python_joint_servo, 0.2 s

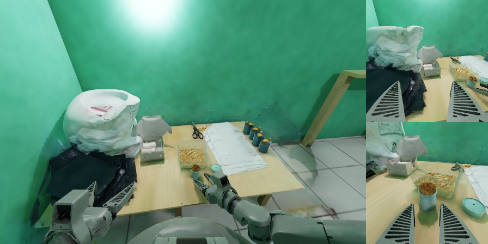R joints -17 -61 -92 -112 55 12 -33, 513 -62 32, 79 42 -44, 47 -88 -1, 61. L joints 127 -3 -9 -163 -5 18 -7, 337 256 231, 93 -1 -37, -1 -100 0, 119. Base. Camera 37 27 678, 84 0 -54, 0 -100 0
right.servo_j([-0.291, -1.059, -1.610, -1.949, 0.967, 0.213, -0.582])
right.gripper.move(0.061)
left.servo_j([2.210, -0.054, -0.149, -2.845, -0.094, 0.313, -0.113])
left.gripper.move(0.119)
base.move(0.000, 0.000, 0.000)

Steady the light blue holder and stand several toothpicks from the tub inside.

right.servo_j([-0.279, -1.024, -1.601, -1.910, 0.983, 0.202, -0.570])
right.gripper.move(0.062)
